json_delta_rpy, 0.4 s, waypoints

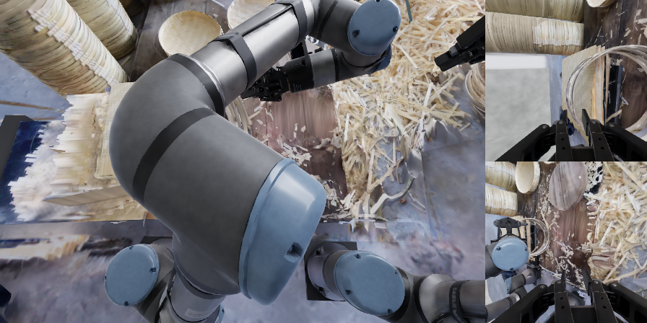R 462 -429 418, -8 60 -80, 10 -79 -60, 31. L 435 22 343, -9 94 -33, 3 -32 -95, 27. Camera 68 6 821, 34 3 -94, 3 -100 -2

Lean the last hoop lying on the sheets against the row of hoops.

{"right": {"position": {"x": 0.9, "y": -0.6, "z": 0.2}, "rotation": {"roll": 0.0, "pitch": -0.1, "yaw": 0.0}}, "left": {"position": {"x": 3.5, "y": -48.1, "z": 15.5}, "rotation": {"roll": 0.2, "pitch": -0.1, "yaw": 0.0}, "grip": 0.37}}
